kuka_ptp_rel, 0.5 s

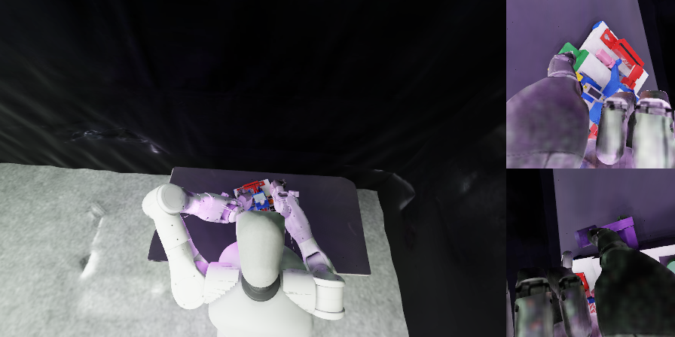R joints 33 -12 58 86 130 16 29, 569 -106 106, 61 -40 -68, -69 -69 -21, 34, tips -41 -73 200, -37 -114 198, -18 -75 99, 1 -78 91, 19 -87 80. L joints 130 -29 -60 118 -133 14 -23, 449 112 162, 66 31 -69, 42 -91 0, 80, tips -55 52 200, -56 146 200, -17 75 101, 3 76 93, 21 82 84. Camera -86 36 1324, 53 2 -85, 8 -100 2

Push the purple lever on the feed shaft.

R: PTP_REL {A1 -1.08, A2 -0.90, A3 -0.44, A4 3.35, A5 -0.05, A6 1.78, A7 1.09}
R: GRIP(36.5)
L: GRIP(83.0)
